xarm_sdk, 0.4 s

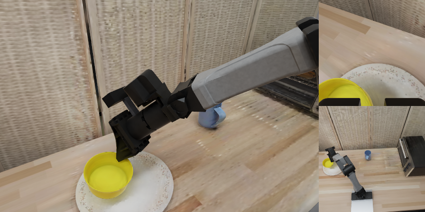R 391 320 90, 53 52 -67, 55 -81 -20, 3. Camera -2 468 497, 71 -48 -52, -55 -84 2
arm.set_servo_cartesian([391.2, 319.7, 90.0, -163.6, -45.6, 22.1])
arm.set_gripper_position(32)

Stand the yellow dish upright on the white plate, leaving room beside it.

arm.set_servo_cartesian([377.3, 313.5, 42.4, -165.3, -41.3, 23.8])
arm.set_gripper_position(0)
